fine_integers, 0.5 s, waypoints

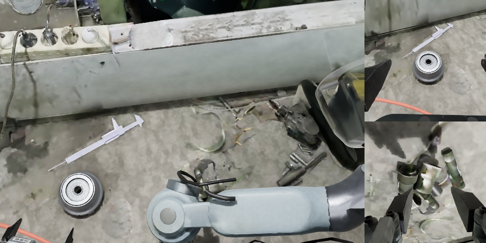R 320 16 88, 23 -13 -97, 47 88 -1, 48. L 309 296 249, 77 -29 -57, -35 -94 0, 101. Camera 111 70 1201, 35 -7 -93, -19 -98 0
32017,1626,8765,6940,28019,-1040,4804,30851,29627,24917,26025,-4761,13677,10140

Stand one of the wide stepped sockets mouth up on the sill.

31033,2592,6118,10904,24393,-726,4820,30893,29904,25018,26060,-4758,13704,10140
